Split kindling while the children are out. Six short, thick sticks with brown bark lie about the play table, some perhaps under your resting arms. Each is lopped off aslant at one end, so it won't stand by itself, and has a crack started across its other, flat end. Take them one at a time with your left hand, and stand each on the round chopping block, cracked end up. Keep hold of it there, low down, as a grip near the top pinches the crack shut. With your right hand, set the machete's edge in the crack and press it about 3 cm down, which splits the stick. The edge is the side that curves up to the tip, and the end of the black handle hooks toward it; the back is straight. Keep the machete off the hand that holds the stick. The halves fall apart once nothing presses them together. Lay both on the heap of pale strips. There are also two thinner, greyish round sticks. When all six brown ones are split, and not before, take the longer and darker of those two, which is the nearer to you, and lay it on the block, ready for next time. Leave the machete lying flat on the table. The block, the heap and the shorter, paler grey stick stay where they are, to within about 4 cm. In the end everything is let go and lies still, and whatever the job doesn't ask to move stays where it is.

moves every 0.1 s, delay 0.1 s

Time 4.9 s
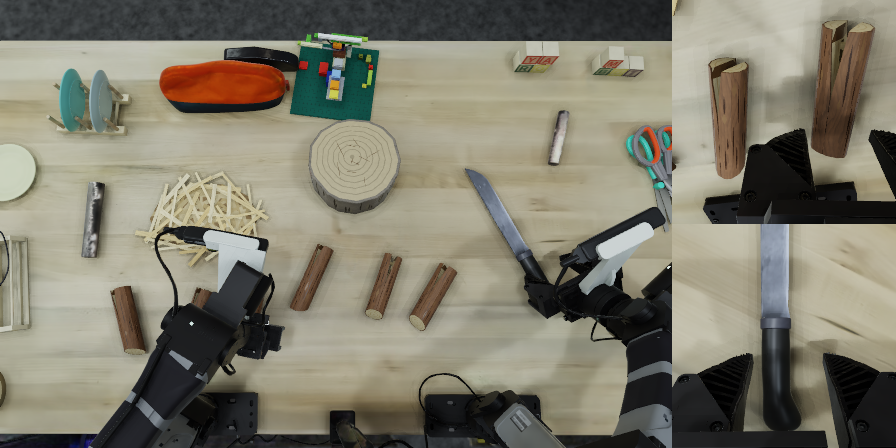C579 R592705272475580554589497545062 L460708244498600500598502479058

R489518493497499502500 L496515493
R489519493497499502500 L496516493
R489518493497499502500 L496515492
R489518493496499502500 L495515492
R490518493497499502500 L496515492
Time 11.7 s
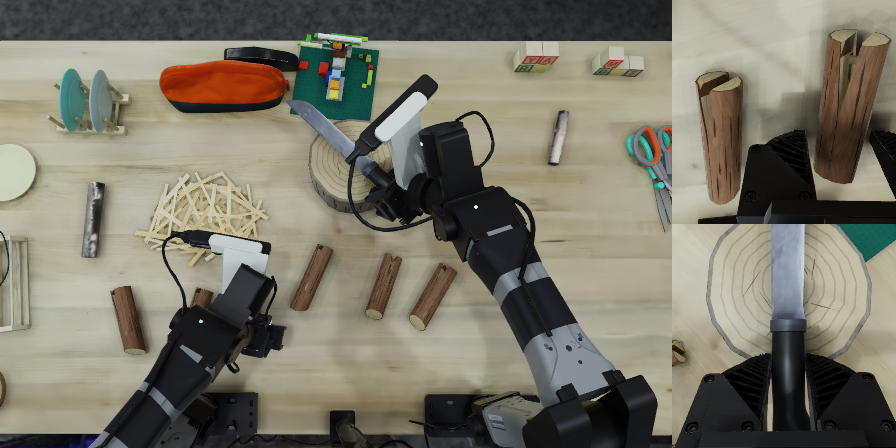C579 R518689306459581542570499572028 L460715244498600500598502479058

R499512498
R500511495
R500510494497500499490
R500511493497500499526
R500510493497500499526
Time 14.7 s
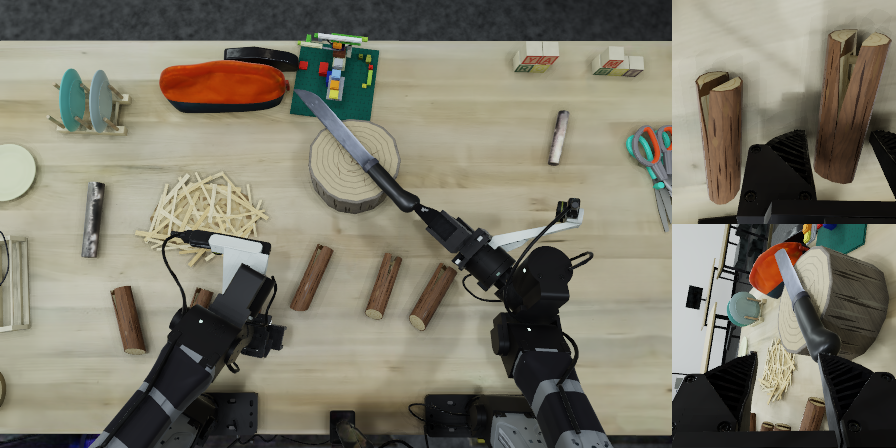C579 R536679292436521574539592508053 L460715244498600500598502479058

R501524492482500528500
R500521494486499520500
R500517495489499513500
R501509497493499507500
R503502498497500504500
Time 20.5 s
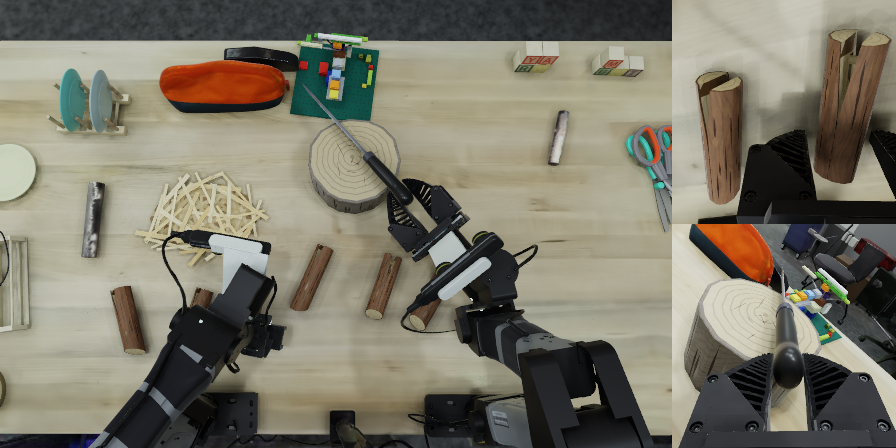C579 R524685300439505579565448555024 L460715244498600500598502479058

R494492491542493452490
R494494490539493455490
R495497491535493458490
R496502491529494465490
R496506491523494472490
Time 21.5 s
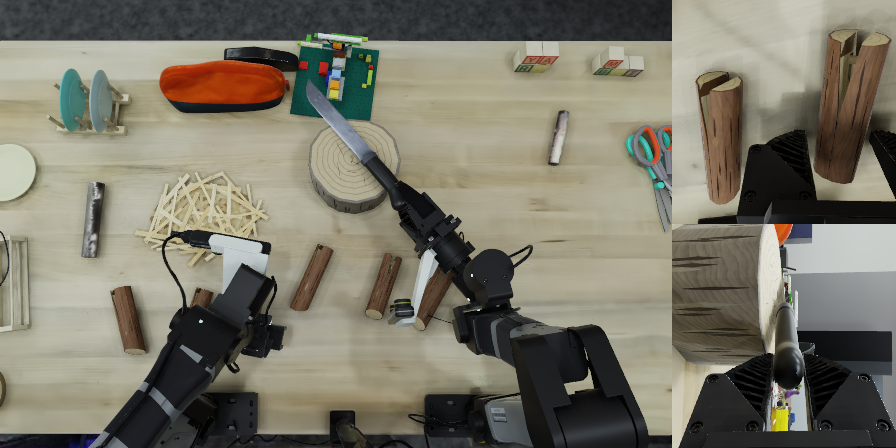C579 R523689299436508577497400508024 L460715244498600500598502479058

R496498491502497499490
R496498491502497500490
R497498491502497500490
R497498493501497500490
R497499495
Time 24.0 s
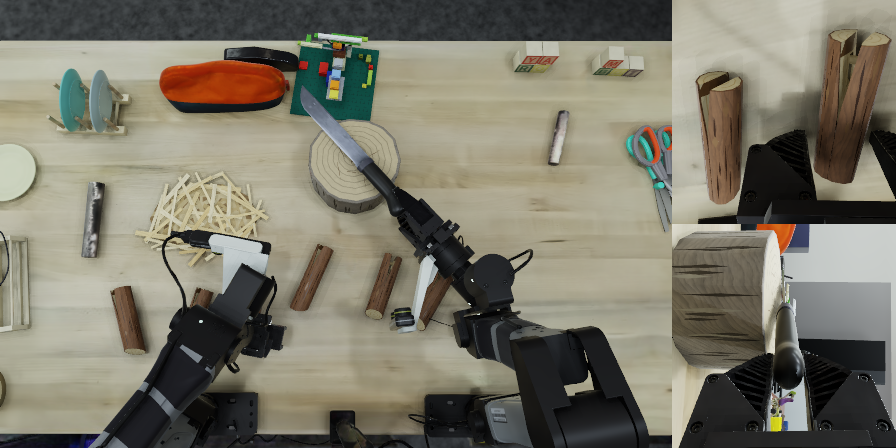C579 R522689297434507575496400505024 L460715244498600500598502479058

R500506501
R500510500
R500511500
R500510500497500499540
R500509500497500499540
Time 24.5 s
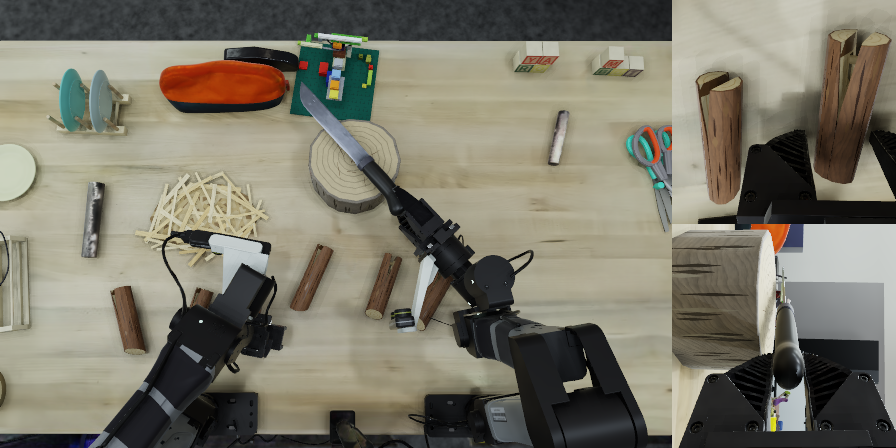C579 R522688297434505575496400503029 L460715244498600500598502479058

R500509500498500500539
R500509500498500500512
R500510500497500499506
R500506500
R500503500
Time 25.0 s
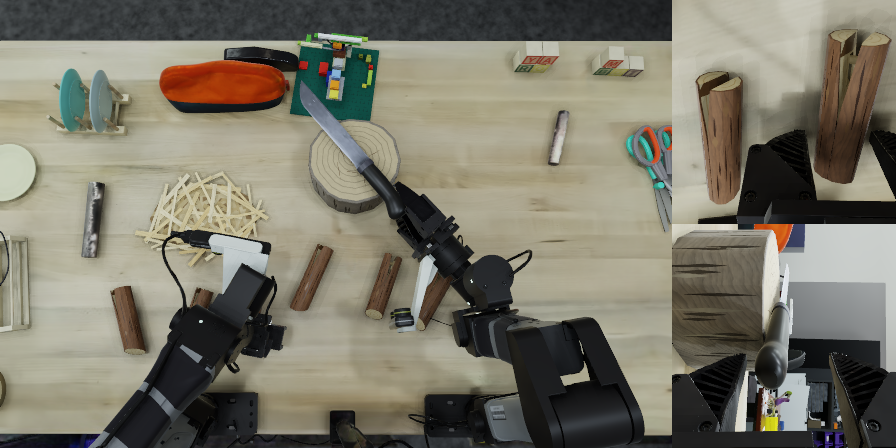C579 R522690297434506575496400504073 L460715244498600500598502479058

hold
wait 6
R500499500497501504500
R501499500494501508500
R501499500485502517500
R501500499477503526500
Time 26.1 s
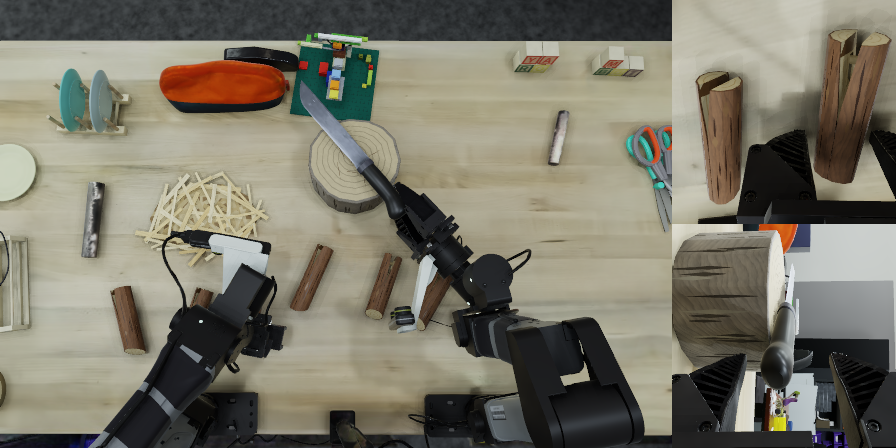C579 R522691297434507575499400509073 L460715244498600500598502479058

R502498499471505534500
R502495499467506539500
R502495499464507540500
R501494499462508540500
R501490501462510538500
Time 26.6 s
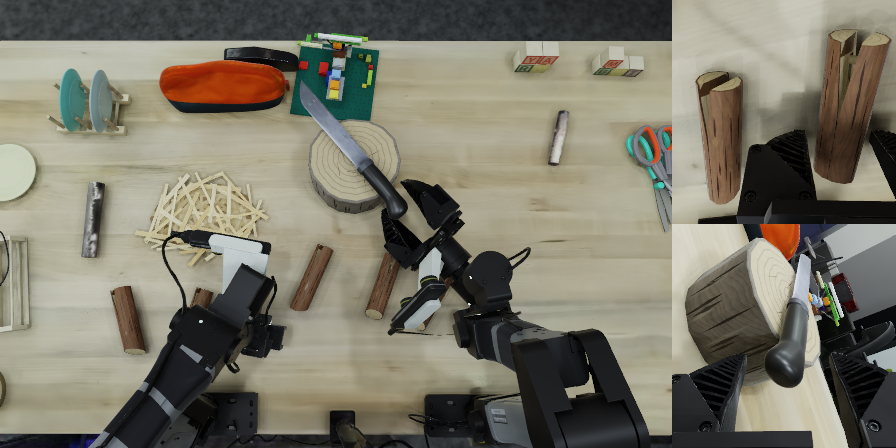C579 R523692296435513575536418545073 L460715244498600500598502479058

R500485503462511537500
R499480507464513532500
R497478509464514528500
R495477511466515519500
R494475514468515512500
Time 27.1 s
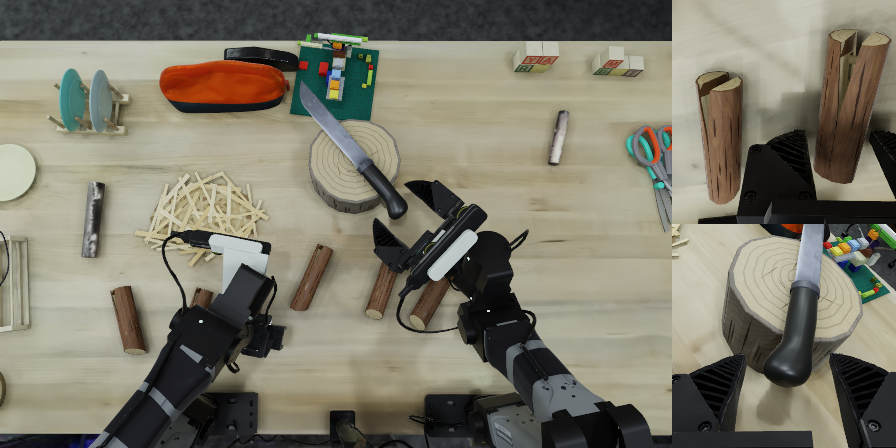C579 R522692296439535571566473570073 L460715244498600500598502479058

R492475520471514502496
R491476525473513495500
R489482529477510488489
R490493529479508484491
R493500524485506485493
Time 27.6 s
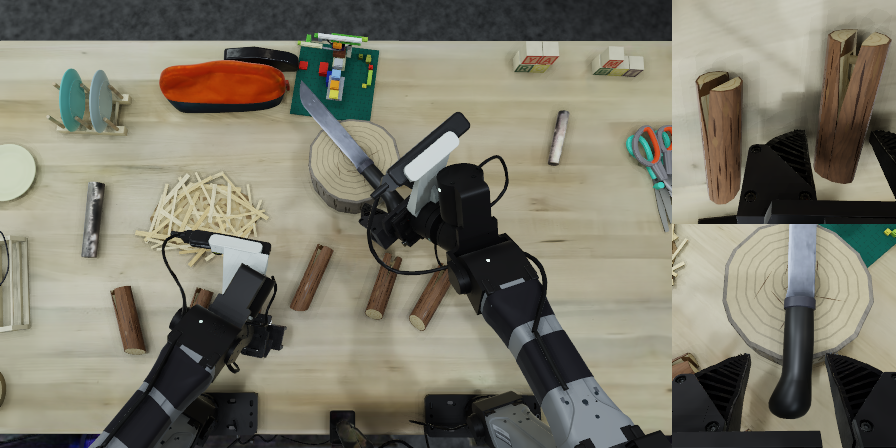C579 R518686301453571553575501566064 L460715244498600500598502479058

R496500521491505489500
R500499515497504494500
R500499511500503497500
R501501506
R500501505
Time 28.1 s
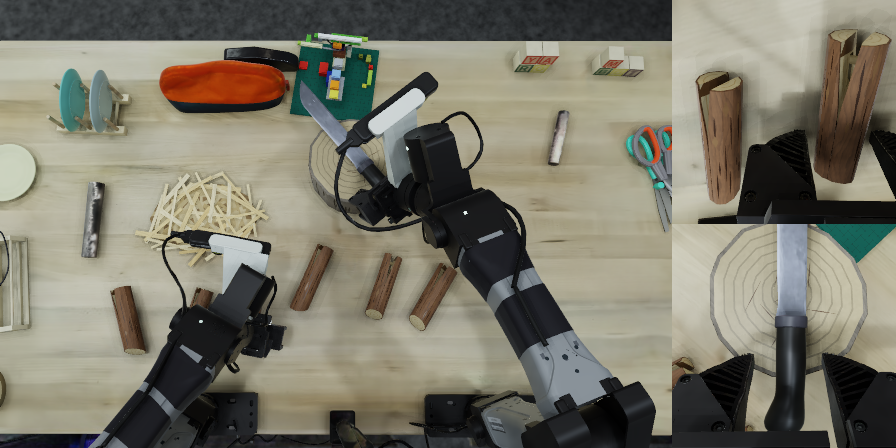C579 R516686306463581545577499564059 L460715244498600500598502479058

R499502504
R498502504
R499502503
R499500502
R499499502
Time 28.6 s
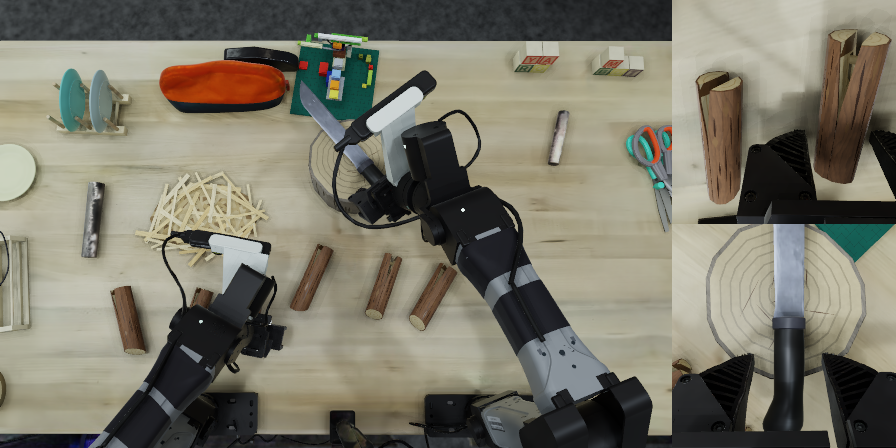C579 R516687307464582545578499563059 L460715244498600500598502479058

hold
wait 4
R501502499500501500500
R502504498500503500500
R502507497500504500500
R504511494499504500500
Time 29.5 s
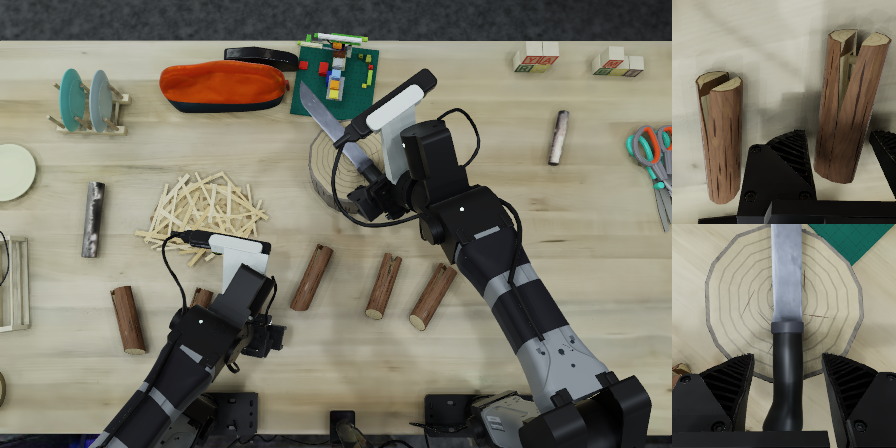C579 R515686308465581547579499562059 L460715244498600500598502479058

R505513492498503500500
R506515490497502499500
R505514492
R505512492
R504514491
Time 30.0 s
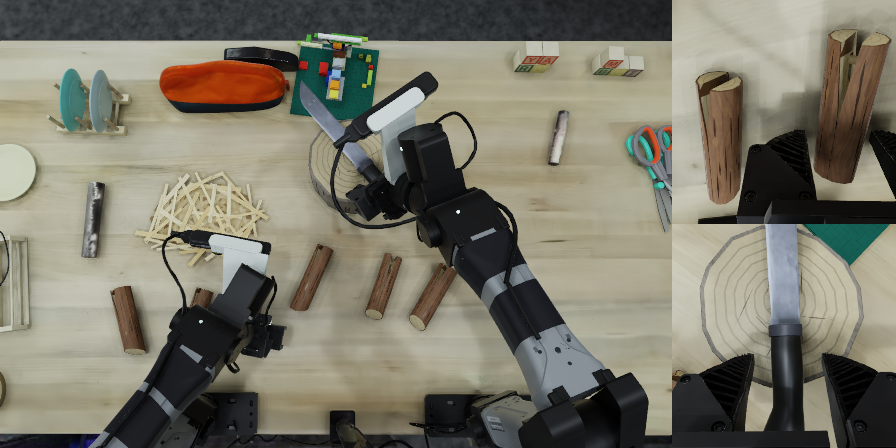C579 R515688308465581548580499559059 L460715244498600500598502479058

R504516492
R504516491
R504517491
R504518491
R504517491497500499500
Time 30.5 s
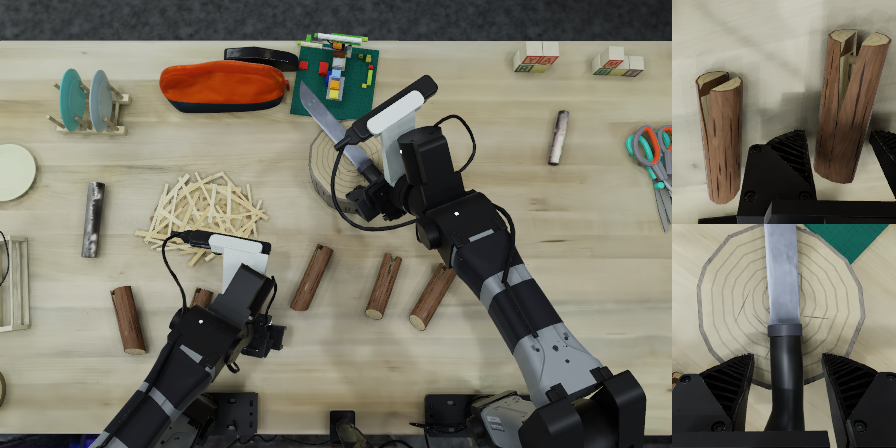C579 R515690309465580549581499559059 L460715244498600500598502479058

R505519491497500499500
R504520491497500499500
R505519490496500499500
R505520490496500498500
R504521491496500499500
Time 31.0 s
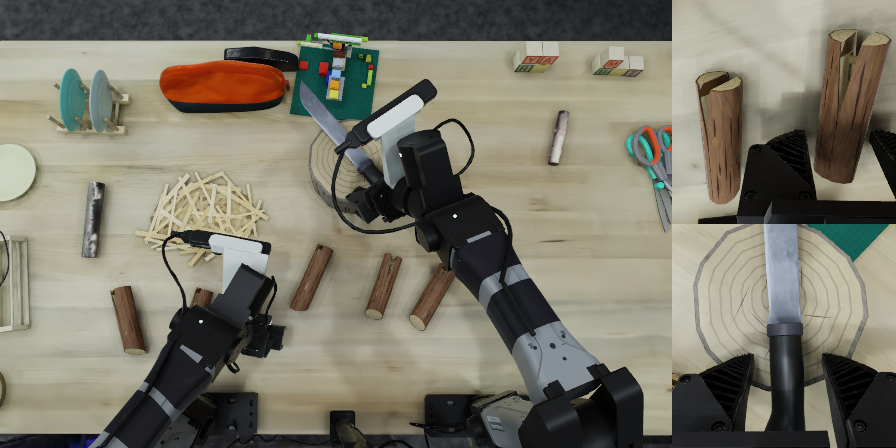C579 R515691308465580549581499559059 L460715244498600500598502479058

R504521491496500499500
R505522490496500498500
R505524489495500498500
R506524488495500498500
R500500500500500500500
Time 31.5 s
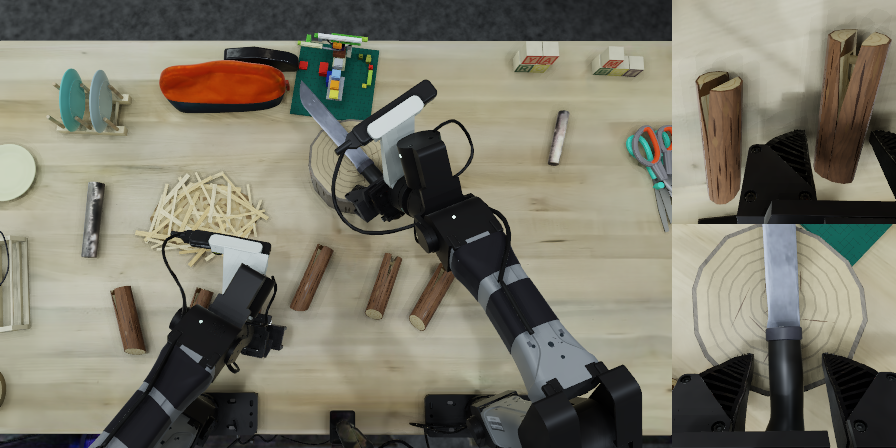C579 R515692309464578551581498559059 L460715244498600500598502479058

R500500500
hold
hold
hold
hold
hold
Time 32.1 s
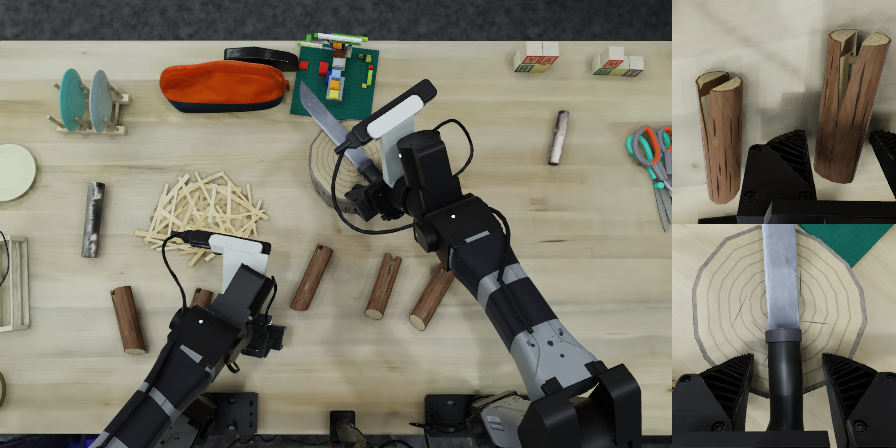C579 R515692310464578551581498559059 L460715244498600500598502479058

hold
R502500497499500499500
R503500494497500499500
R503500492496500498500
R504499492496500498500
R503499495
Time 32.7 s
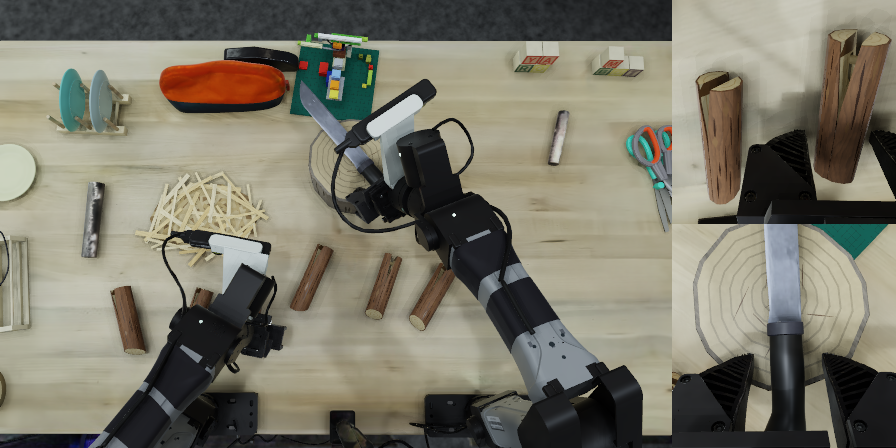C579 R516692308466581548581499559059 L460715244498600500598502479058

R501499497
R501499499500500500460 L500500500500500500460
R501499499500500500460 L500500500500500500460
R501499498500500500462 L500500500500500500464
R500499499500500500472 L500500500500500500466
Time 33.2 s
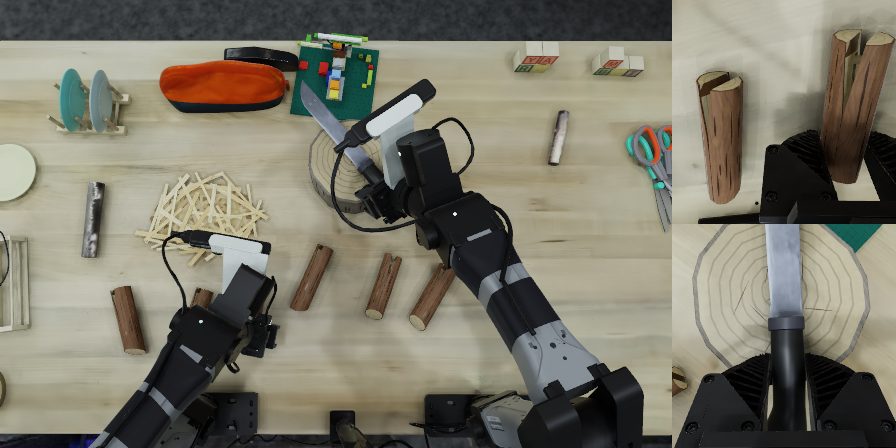C579 R516692307467582547581499559028 L460715244498600500598502479036

R500499499500500500472 L500500500500500500466
R500499499500500501472 L500500500500500500466
L501492501500500499490
L502484503501500498490
L508464512505501493490
L515447522510501487490
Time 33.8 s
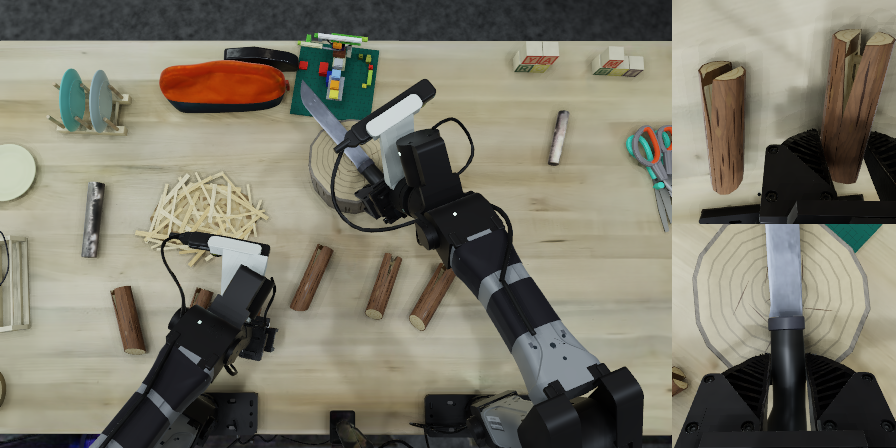C579 R516692307467582547581499559028 L459713242497600497598503479036

R505495499 L524437536517503477490
R510490498 L528436541521504471490
R521478497502499500490 L534443545523509468490
R531465497504497500490 L540447549525512466490
R541449502511494501490 L545453553527516467490
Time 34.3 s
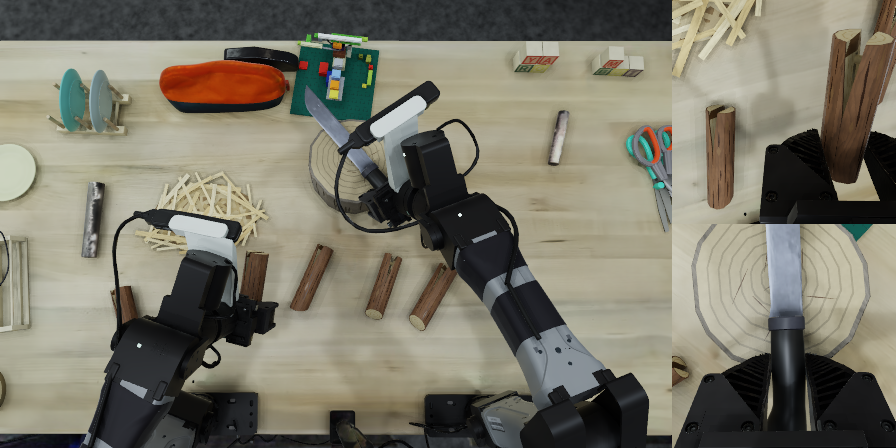C579 R520692304468584543581500559028 L466692258526594523595480475036

R544432508519490502490 L547456552528518468490
R541422509528483501490 L547465549527519472490
R538421508533479499490 L544481541523519475490
R531430505536475496490 L540494534519519480490
R525438505538473493490 L536498531517518483490
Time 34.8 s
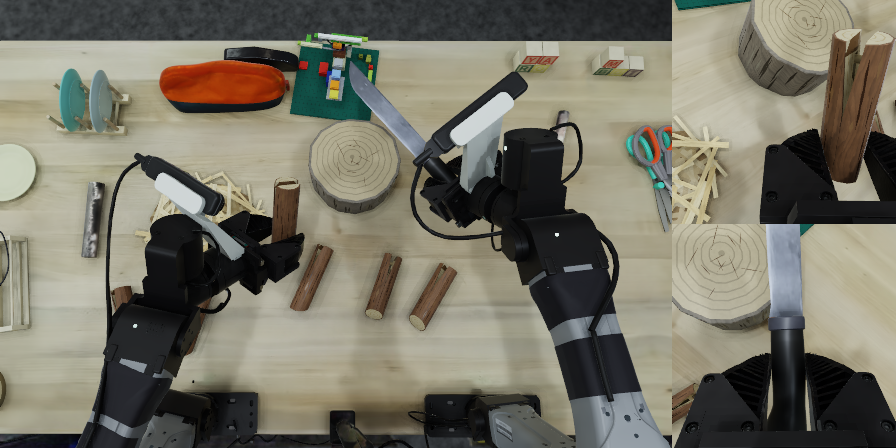C579 R541671306465574558576486563028 L483675285563557552576466445036

R517451502538473489490 L533500529518517485490
R511465497537474487490 L530503528518516487490
R504475497536476485490 L528508525518516490490
R501479497535479483490 L527511525518515491490
R495483497535481481490 L528516529519515493490
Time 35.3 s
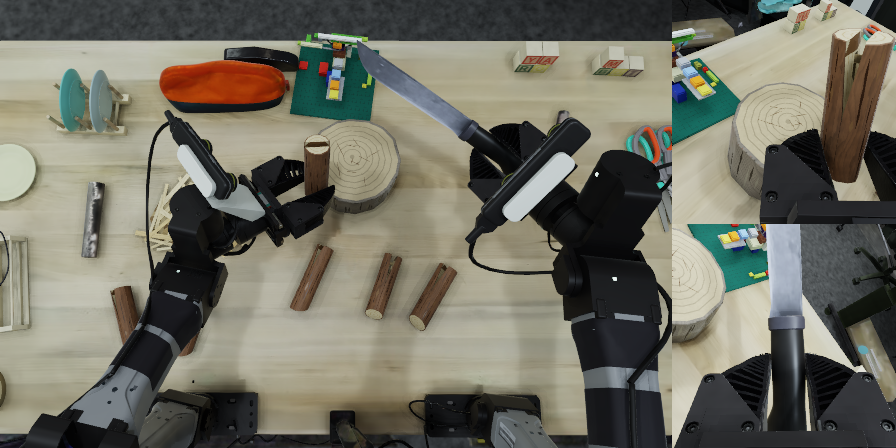C579 R551654309457543579555443561028 L495671303581523554558479421035

R494486497535484480490 L530518533519515494490
R491492497534487479490 L529518532516513496490
R490497497532490478490 L527516527514511498490
R485504498531493477490 L519513514509508499490
R481507499531495476490 L513511505506505500490
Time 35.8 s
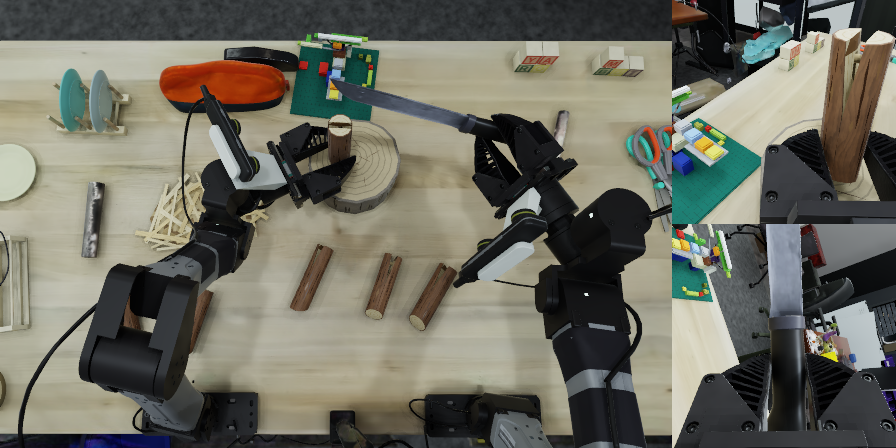C579 R549649311451513587527408528028 L504680318588505546547495412035

R476514501525497478490 L508507500504504500490
R477524505519500481490 L507505500503503500490
R483524506512502486490 L506503500502503500490
R489520506507503490490 L505501500502503500490
R497512504504504494490 L505501500502503500490
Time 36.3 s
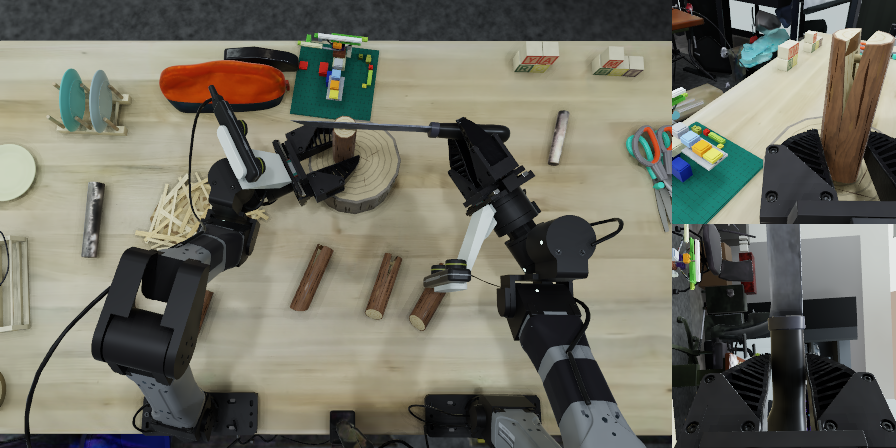C579 R539653311446496584504400498028 L506682318589504545545498411035

R501506503503504496490 L505501500502503500490
R503505501501503498490 L505501501502502500490
R503505501501503498490 L504501500
R502504501 L503502499
R502504500 L502501499
